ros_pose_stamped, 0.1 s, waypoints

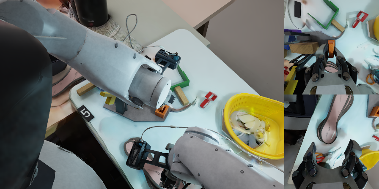R 299 -141 156, 11 25 -96, 97 18 16, 93. L 491 -15 165, 50 3 -87, 7 -100 0, 17. Camera 16 -229 986, 46 28 -84, 52 -85 0
right_pose: {position: {x: 0.2991, y: -0.1410, z: 0.1559}, orientation: {x: -0.626, y: -0.767, z: -0.135, w: 0.035}}
right_gripper: {position: 0.0930}
left_pose: {position: {x: 0.4911, y: -0.0146, z: 0.1647}, orientation: {x: -0.966, y: -0.033, z: -0.257, w: 0.007}}
left_gripper: {position: 0.0169}

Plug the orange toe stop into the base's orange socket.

right_pose: {position: {x: 0.2961, y: -0.1496, z: 0.1255}, orientation: {x: -0.700, y: -0.706, z: -0.089, w: 0.061}}
right_gripper: {position: 0.0932}
left_pose: {position: {x: 0.4922, y: -0.0141, z: 0.1653}, orientation: {x: -0.966, y: -0.033, z: -0.258, w: 0.007}}
left_gripper: {position: 0.0000}
